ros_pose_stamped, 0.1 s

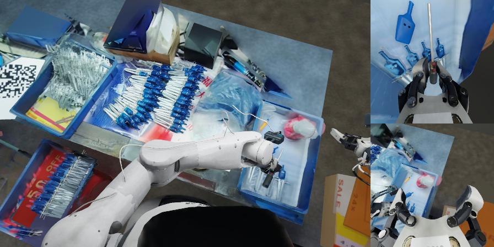R 461 -447 267, 81 14 -58, 17 -99 0, 126. L 338 -279 45, -3 -54 -84, -31 -79 52, 16. Camera 121 35 1001, 34 6 -94, 18 -98 0
right_pose: {position: {x: 0.4607, y: -0.4473, z: 0.2671}, orientation: {x: -0.884, y: -0.074, z: -0.459, w: 0.040}}
right_gripper: {position: 0.1262}
left_pose: {position: {x: 0.3378, y: -0.2795, z: 0.0446}, orientation: {x: 0.946, y: -0.157, z: 0.031, w: 0.281}}
left_gripper: {position: 0.0158}

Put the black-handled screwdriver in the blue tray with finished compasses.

right_pose: {position: {x: 0.4607, y: -0.4472, z: 0.2670}, orientation: {x: -0.884, y: -0.074, z: -0.459, w: 0.039}}
left_pose: {position: {x: 0.3371, y: -0.2843, z: 0.0382}, orientation: {x: 0.946, y: -0.151, z: 0.033, w: 0.286}}
left_gripper: {position: 0.0000}
